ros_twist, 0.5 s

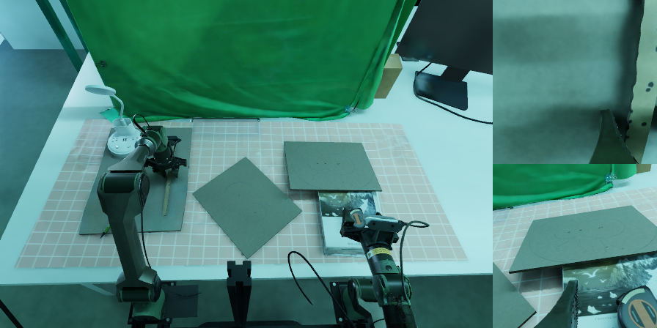R 191 -305 169, 93 -5 -37, -9 -99 -9, 90. L 411 304 27, -2 0 -100, 3 -100 0, 38. Camera -135 33 908, 56 -1 -83, 1 -100 1

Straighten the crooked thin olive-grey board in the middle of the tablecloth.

right_twist: {linear: {x: 0.082, y: 0.049, z: 0.028}, angular: {x: 0.15, y: 0.61, z: 0.11}}
right_gripper: {position: 0.070}
left_twist: {linear: {x: 0.018, y: -0.072, z: 0.073}, angular: {x: -0.06, y: -0.14, z: 0.15}}
left_gripper: {position: 0.034}
